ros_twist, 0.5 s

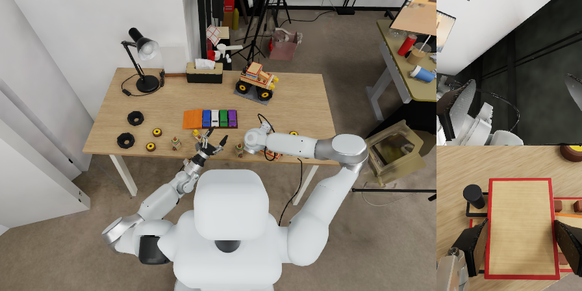R 589 -211 80, 51 -32 -80, -52 -86 1, 63. L 530 25 226, 63 -59 50, 3 66 75, 84. Camera -171 20 1177, 55 2 -84, 2 -100 -1

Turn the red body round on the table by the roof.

right_twist: {linear: {x: 0.002, y: 0.002, z: 0.036}, angular: {x: 0.00, y: 0.00, z: 1.09}}
right_gripper: {position: 0.051}
left_twist: {linear: {x: 0.000, y: 0.000, z: 0.000}, angular: {x: 0.00, y: 0.00, z: 0.00}}
left_gripper: {position: 0.084}
